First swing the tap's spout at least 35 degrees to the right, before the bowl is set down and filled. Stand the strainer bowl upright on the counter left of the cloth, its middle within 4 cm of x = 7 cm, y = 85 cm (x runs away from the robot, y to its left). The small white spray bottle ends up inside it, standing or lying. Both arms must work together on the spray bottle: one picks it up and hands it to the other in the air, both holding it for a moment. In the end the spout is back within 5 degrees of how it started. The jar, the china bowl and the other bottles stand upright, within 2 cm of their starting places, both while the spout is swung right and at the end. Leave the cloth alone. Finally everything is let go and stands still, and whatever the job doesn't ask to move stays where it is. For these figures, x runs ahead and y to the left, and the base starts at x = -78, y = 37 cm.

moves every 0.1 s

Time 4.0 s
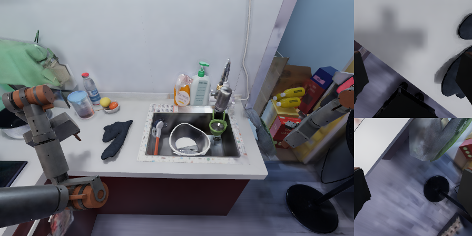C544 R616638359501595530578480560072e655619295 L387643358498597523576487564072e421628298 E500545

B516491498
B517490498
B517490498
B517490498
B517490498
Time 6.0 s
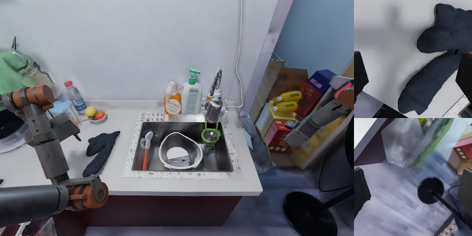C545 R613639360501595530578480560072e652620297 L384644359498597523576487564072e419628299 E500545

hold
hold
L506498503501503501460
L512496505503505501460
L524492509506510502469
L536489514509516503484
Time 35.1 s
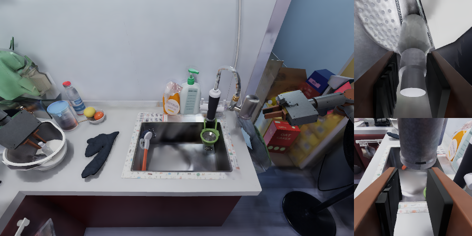C545 R587618379406535505505499600020e658611299 L345654365542591493518500598021e328605296 E500545

R499487512
R499493506
R500498502
hold
hold
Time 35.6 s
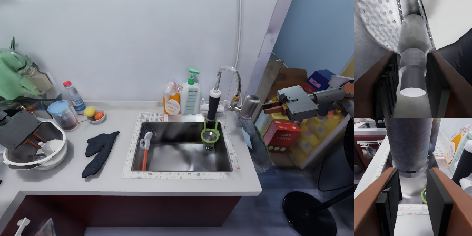C545 R587616381406534505505499600020e657609303 L345654365542591493518500598021e328605296 E500545

L500500500500500500525
L500500500500500500525
L500500500500500500509
hold
hold
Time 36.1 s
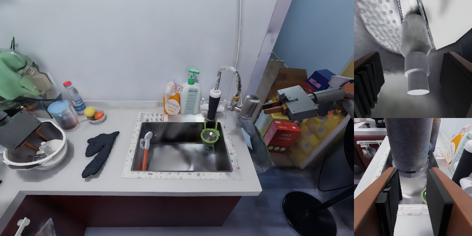C545 R587616381406534504505499600020e657609303 L345654365542591493518500598045e328605296 E500545

hold
L497493501500500500527
L494487501500500500527
L489471502500499500508
L485457503
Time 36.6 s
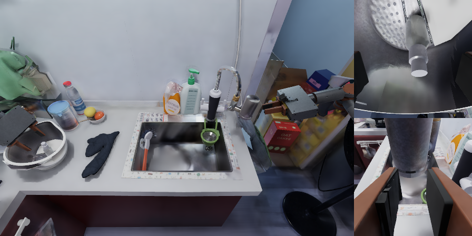C545 R587616381406534504505499600020e657609303 L342645365541591492517500598072e326601298 E500545

L489455503
L497458502
L499471502e501490508
L500482501e502494506
L501492501
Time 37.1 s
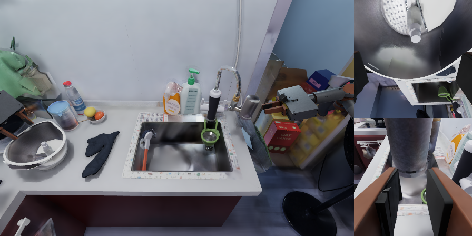C545 R587616381406534504505499600020e657609303 L340629366541591493517500599072e325593301 E500545

hold
hold
hold
R493500500
R486499500
R478500498
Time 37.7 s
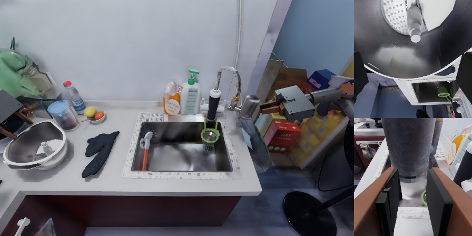C545 R583616381406534505505499600020e655610303 L340629366541591493517500599072e325593301 E500545

R472500496500501500500
R469500490500503500500
R467500486500505500500
R466502486500505500500
R465502487500505500500
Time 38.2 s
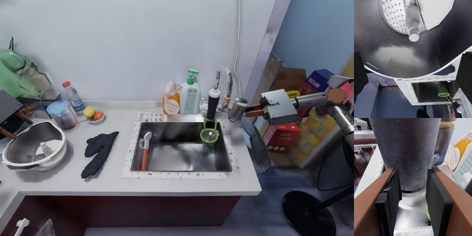C545 R565615376407534512512499599020e653617298 L340629366541591493517500599072e325593301 E500545

R465501491500505500500
R464501493500505500500e483517495
R466500495500505500500e481515497
R469501497500504500500
R475500498500503501500
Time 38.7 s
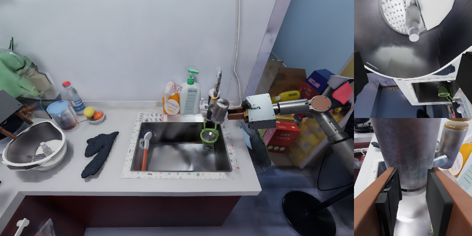C545 R547616374408534521522499598020e646623296 L340629366541591493517500599072e325593301 E500545

R480499500500503501500
R485499501
R487500501500501500500
R493500501
hold
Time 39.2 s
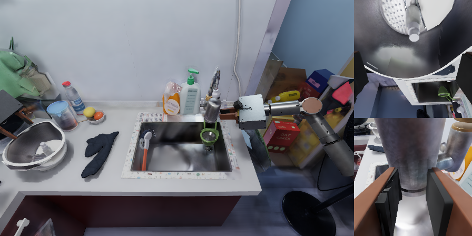C545 R541616374409534523525499597020e642625297 L340629366541591493517500599072e325593301 E500545

hold
hold
R505500498
R511500497
R523500495500500500540
R534500492500500500540
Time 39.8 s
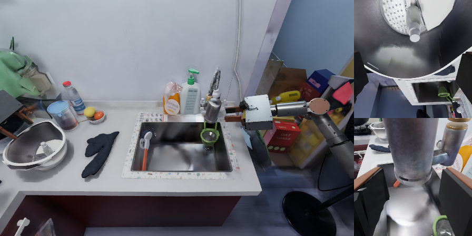C545 R546615373409534524525499597041e646625295 L340629366541591493517500599072e325593301 E500545

R534502492500501499530
R531502493500501499511
R522501495
R514502497
R506501498
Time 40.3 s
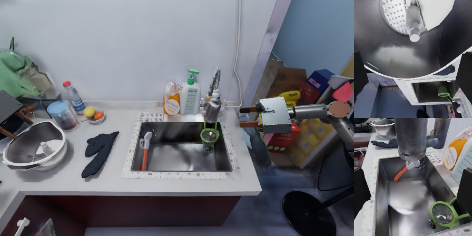C545 R560616370409534524525499597072e655623288 L340629366541591493517500599072e325593301 E500545

hold
hold
hold
hold
hold
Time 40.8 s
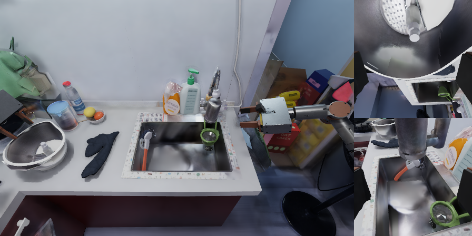C545 R560616370409534524525499597072e655623288 L340629366541591493517500599072e325593301 E500545

hold
hold
hold
hold
hold
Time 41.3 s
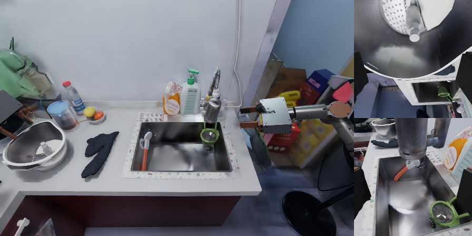C545 R560616370409534524525499597072e655623288 L340629366541591493517500599072e325593301 E500545

hold
hold
hold
hold
hold
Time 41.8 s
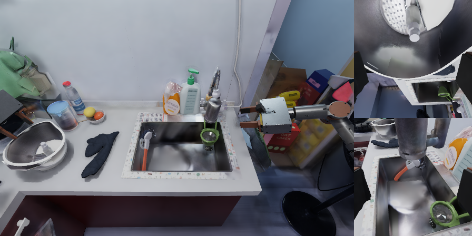C545 R560616370409534524525499597072e655623288 L340629366541591493517500599072e325593301 E500545

done
